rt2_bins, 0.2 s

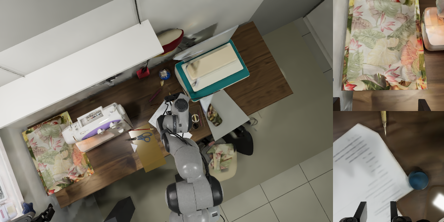R 533 -460 87, 3 2 -100, -12 -99 -2, 30. L 344 358 383, 44 -1 -90, 0 -100 1, 88. Camera 422 -338 1489, 10 -5 -99, -41 -91 0

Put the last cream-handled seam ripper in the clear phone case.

0 151 127 124 128 129 132 167 128 128 128 128 128 128 0
